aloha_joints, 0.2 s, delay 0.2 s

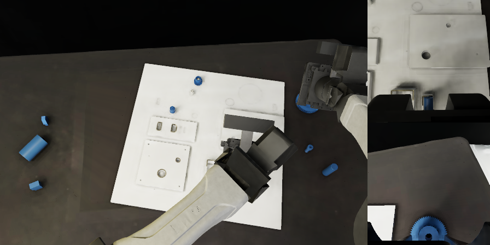R joints -13 126 94 -18 0 0, 524 -373 29, 63 -14 -77, -23 -97 0, 51. L joints -53 134 115 -49 -17 -37, 333 -144 41, 46 -11 -88, -22 -98 1, 11. Camera 154 -14 735, 42 -4 -91, -7 -100 1
[-0.919, 2.334, 2.009, -0.850, -0.305, -0.639, 0.14, -0.234, 2.204, 1.645, -0.315, -0.004, 0.001, 0.68]

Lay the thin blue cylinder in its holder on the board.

[-0.915, 2.340, 1.976, -0.822, -0.303, -0.635, 0.06, -0.235, 2.206, 1.623, -0.264, -0.005, -0.001, 0.68]
